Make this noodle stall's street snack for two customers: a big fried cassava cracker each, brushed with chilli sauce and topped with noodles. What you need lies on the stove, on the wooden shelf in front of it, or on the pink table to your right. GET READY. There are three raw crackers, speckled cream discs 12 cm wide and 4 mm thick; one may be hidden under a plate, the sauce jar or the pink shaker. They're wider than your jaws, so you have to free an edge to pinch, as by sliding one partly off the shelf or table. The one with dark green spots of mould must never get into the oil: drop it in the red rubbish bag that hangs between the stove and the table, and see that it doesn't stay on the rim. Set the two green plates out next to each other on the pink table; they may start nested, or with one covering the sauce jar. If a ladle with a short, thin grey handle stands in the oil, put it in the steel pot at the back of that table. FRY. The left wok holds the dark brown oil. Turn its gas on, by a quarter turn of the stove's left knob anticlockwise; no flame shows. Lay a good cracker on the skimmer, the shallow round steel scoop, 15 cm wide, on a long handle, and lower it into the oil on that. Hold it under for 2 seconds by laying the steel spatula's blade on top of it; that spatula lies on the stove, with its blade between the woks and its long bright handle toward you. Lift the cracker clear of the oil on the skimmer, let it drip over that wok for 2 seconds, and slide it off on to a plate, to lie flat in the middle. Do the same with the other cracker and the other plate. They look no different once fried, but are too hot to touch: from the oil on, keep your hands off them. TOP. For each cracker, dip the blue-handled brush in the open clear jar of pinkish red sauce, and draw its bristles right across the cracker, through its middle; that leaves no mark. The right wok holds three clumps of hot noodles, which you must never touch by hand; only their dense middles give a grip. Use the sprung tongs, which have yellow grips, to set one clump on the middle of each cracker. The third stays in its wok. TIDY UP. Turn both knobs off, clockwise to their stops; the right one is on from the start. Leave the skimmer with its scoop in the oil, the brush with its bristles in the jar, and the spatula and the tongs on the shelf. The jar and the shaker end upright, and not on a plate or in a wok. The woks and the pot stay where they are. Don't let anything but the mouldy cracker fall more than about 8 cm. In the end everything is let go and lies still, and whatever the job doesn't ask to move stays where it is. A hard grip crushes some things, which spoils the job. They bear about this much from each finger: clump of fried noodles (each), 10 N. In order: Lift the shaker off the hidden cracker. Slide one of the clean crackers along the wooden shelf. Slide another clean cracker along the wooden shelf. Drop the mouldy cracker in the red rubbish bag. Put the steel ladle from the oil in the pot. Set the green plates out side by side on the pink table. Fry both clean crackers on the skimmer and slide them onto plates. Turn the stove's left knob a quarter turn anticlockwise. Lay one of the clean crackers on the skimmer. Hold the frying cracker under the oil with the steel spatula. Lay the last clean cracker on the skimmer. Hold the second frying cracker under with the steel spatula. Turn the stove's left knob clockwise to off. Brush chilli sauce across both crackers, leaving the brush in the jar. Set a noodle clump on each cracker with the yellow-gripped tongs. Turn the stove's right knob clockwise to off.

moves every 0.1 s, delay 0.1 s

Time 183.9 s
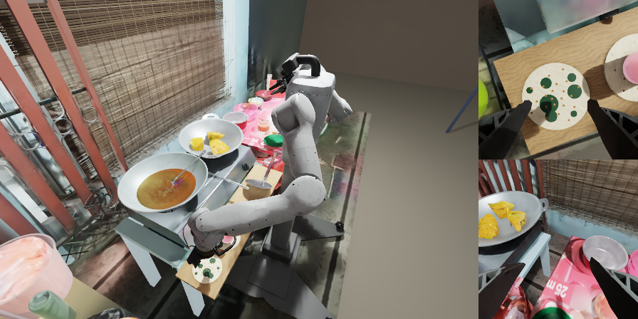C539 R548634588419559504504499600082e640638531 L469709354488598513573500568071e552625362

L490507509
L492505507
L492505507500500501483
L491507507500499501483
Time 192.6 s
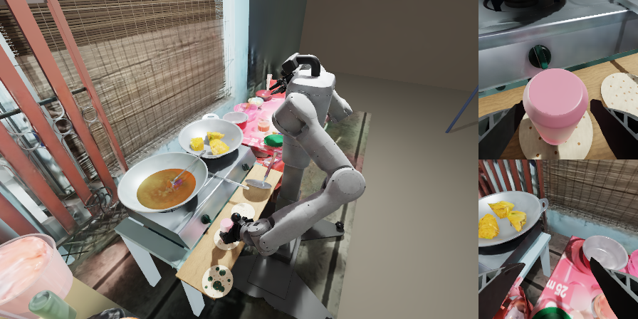C539 R548634588419559504504499600082e640638531 L487707389447564555572500569072e587627377

L500501500500500500479
L500501500500500500492
L500501500500500500492
L500501500500500500492
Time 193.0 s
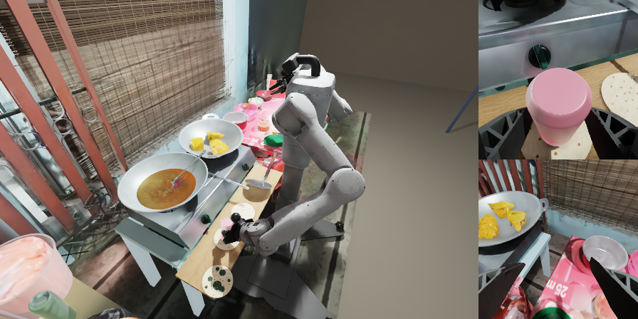C539 R548634588419559504504499600082e640638531 L487707389447564555572500569053e587627377

L500495500
L500489500
L500484500
L501483500
L501488500
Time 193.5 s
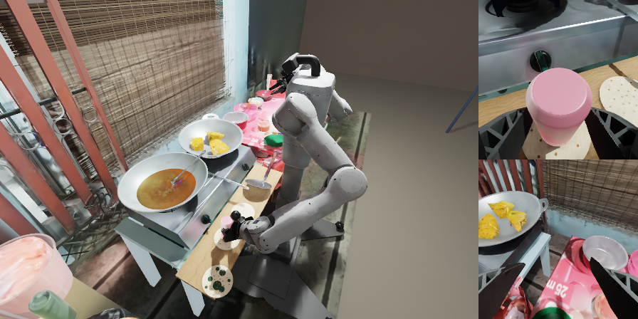C539 R548634588419559504504499600082e640638531 L487704389447564555572500569053e588626376

L500495500
hold
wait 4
L490499494500497501490e496501498
L468498475501487501490e486503491
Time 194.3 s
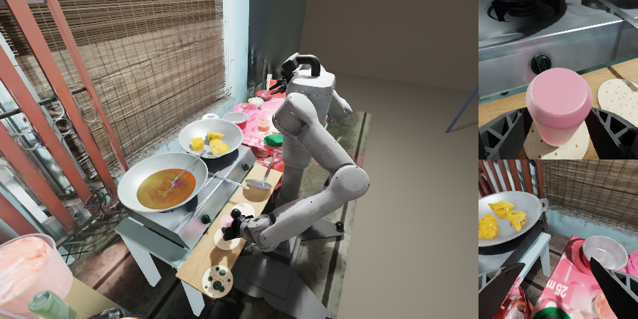C539 R548634588419559504504499600082e640638531 L487702388447564555572500570053e588625376

L443498450501476501490e473505484
L430498433500471501490e464505480
L432496427499470500490e460503480
L446496436499475499490e465501484
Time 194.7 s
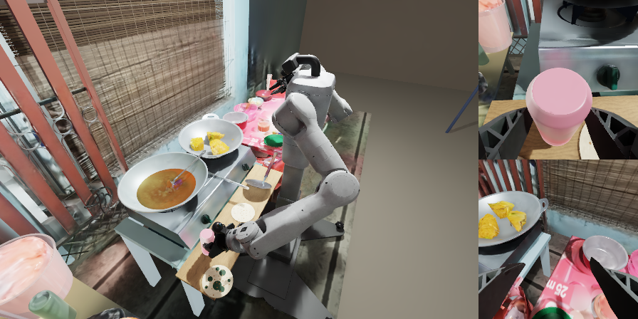C539 R548634588419559504504499600082e640638531 L465701366430563533543499590053e579626370

L467496458499484499490e476500490
L486498483499494500490e490500496
L497500496
hold
